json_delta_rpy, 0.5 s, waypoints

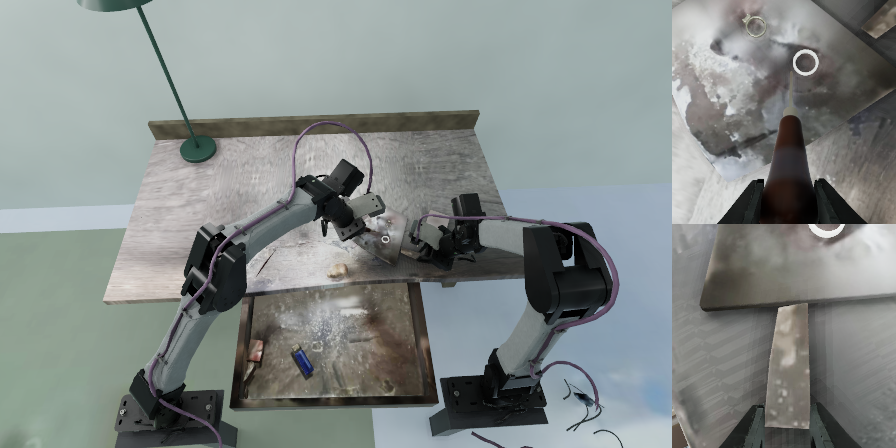R 342 -254 29, 25 46 -85, 90 -43 4, 20. L 393 -80 98, 20 -44 -87, -94 -34 -5, 21. Camera -135 1 884, 57 -3 -82, -5 -100 0

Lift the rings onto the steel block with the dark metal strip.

{"right": {"position": {"x": -2.1, "y": 2.6, "z": 3.9}, "rotation": {"roll": 0.8, "pitch": -0.6, "yaw": 0.6}, "grip": 0.00}, "left": {"position": {"x": -1.9, "y": -7.0, "z": 0.0}, "rotation": {"roll": -1.3, "pitch": 0.4, "yaw": 0.0}, "grip": 0.00}}
